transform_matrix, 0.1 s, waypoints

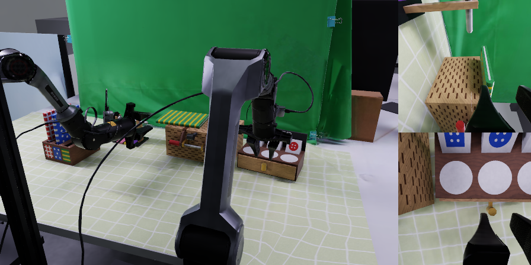R 443 -315 86, 31 -4 -95, -15 -99 -1, 33. L 470 63 123, 94 -35 -7, 4 -8 100, 39. Camera -370 -413 490, 87 31 -39, 34 -94 0
right matrix: 0.939 -0.145 0.312 0.443 -0.141 -0.989 -0.038 -0.315 0.314 -0.008 -0.949 0.086; gripper: 0.033
left matrix: 0.351 0.044 0.935 0.470 0.934 -0.080 -0.347 0.063 0.059 0.996 -0.069 0.123; gripper: 0.039

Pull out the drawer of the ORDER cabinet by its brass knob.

right matrix: 0.939 -0.145 0.312 0.443 -0.139 -0.989 -0.042 -0.315 0.315 -0.004 -0.949 0.085; gripper: 0.034
left matrix: 0.360 0.054 0.931 0.472 0.933 -0.050 -0.358 0.054 0.028 0.997 -0.068 0.116; gripper: 0.040
